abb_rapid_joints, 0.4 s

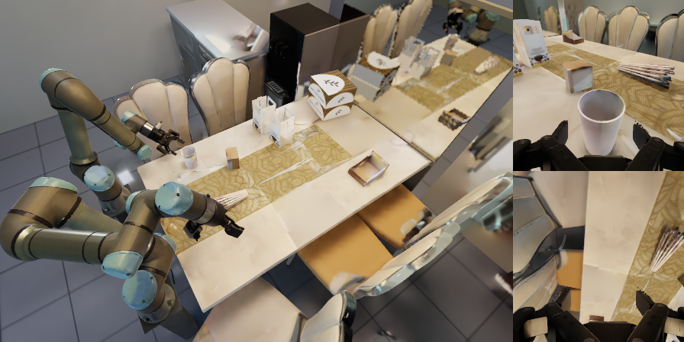R joints 47 -129 113 -97 -72 -46, 369 -338 406, 48 -1 -88, -10 99 -6, 88. L joints 109 -74 147 -194 -143 -126, 404 342 118, 55 -66 -51, -77 -63 0, 87. Camera 204 -728 1212, 34 51 -79, 84 -55 0
T_ROB_R: MoveAbsJ [46.8,-128.9,113.2,-97.1,-71.6,-45.6], vmax, fine, tool0;
T_ROB_R: g_MoveTo 87.6;
T_ROB_L: MoveAbsJ [108.8,-74.3,146.8,-194.3,-143.2,-126.3], vmax, fine, tool0;
T_ROB_L: g_MoveTo 87.1;

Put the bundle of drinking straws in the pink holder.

T_ROB_R: MoveAbsJ [57.2,-136.4,124.7,-107.8,-75.6,-67.5], vmax, fine, tool0;
T_ROB_L: MoveAbsJ [115.1,-98.7,141.8,-154.9,-137.6,-96.6], vmax, fine, tool0;
T_ROB_L: g_MoveTo 87.6;
